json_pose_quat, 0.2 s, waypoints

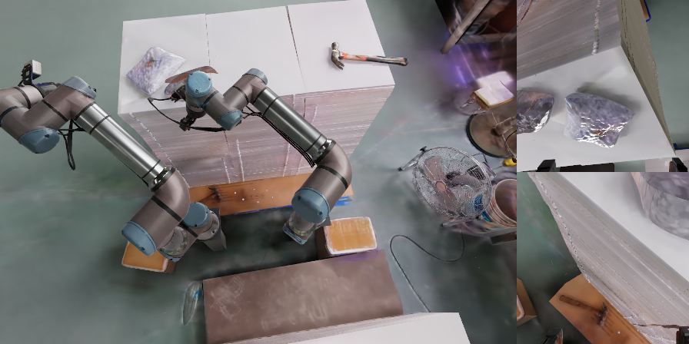R 313 211 1115, 22 21 -95, 70 -72 0, 88. L 349 541 1312, 67 -37 -64, 44 90 -6, 88. Camera -340 44 2097, 38 -5 -92, -12 -99 0
{"right": {"position": [0.313, 0.211, 1.115], "rotation": [0.056, -0.916, -0.371, -0.143], "gripper": 0.088}, "left": {"position": [0.349, 0.541, 1.312], "rotation": [0.403, 0.192, 0.886, -0.123], "gripper": 0.088}}

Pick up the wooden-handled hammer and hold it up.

{"right": {"position": [0.298, 0.225, 1.007], "rotation": [0.055, -0.956, -0.250, -0.142]}, "left": {"position": [0.350, 0.542, 1.312]}}
